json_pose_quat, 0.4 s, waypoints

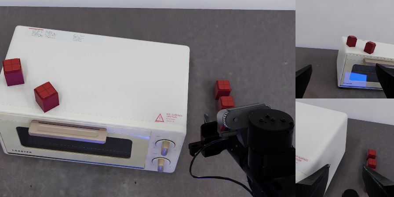R 421 -222 221, 85 19 -50, 22 -98 1, 48. L 244 265 273, 97 -23 -4, -22 -95 20, 93. Camera -2 -6 921, 55 -10 -83, -5 -99 9
{"right": {"position": [0.421, -0.222, 0.221], "rotation": [0.052, -0.860, -0.099, -0.498], "gripper": 0.048}, "left": {"position": [0.244, 0.265, 0.273], "rotation": [0.151, 0.722, -0.012, 0.675], "gripper": 0.093}}

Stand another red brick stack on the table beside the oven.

{"right": {"position": [0.421, -0.075, 0.265], "rotation": [0.097, -0.865, -0.200, -0.450]}}
